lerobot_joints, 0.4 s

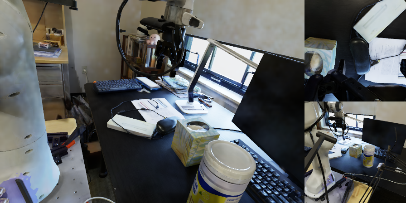R joints 3 -11 13 -139 6 127 11, 438 141 287, -4 4 -100, -3 100 4, 88. Camera 85 -369 455, 48 77 -43, 87 -47 14
{"j1.pos": 3.3, "j2.pos": -11.0, "j3.pos": 13.5, "j4.pos": -138.6, "j5.pos": 6.3, "j6.pos": 127.1, "j7.pos": 11.3, "grip.pos": 100}

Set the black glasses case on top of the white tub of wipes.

{"j1.pos": 2.9, "j2.pos": -0.3, "j3.pos": 14.0, "j4.pos": -133.9, "j5.pos": 0.9, "j6.pos": 134.0, "j7.pos": 12.3, "grip.pos": 100}
